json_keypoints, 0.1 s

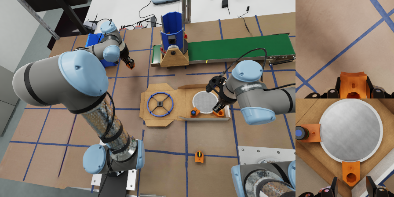R 296 -173 95, 2 3 -100, 73 -68 0, 47. L 593 357 86, 0 0 -100, 62 78 0, 39. Camera -2 2 859, 40 24 -89, 9 -97 -22
{"right": {"points": [293.4, -175.7, 215.2, 272.0, -149.8, 95.2, 320.6, -195.2, 95.3]}, "left": {"points": [592.5, 356.9, 206.5, 610.7, 380.2, 86.6, 574.4, 334.3, 86.4]}}

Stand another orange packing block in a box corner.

{"right": {"points": [300.7, -182.2, 217.9, 280.1, -155.7, 97.9, 327.3, -202.6, 97.9]}, "left": {"points": [591.5, 356.8, 205.6, 597.7, 365.0, 85.6, 585.2, 349.1, 85.6]}}
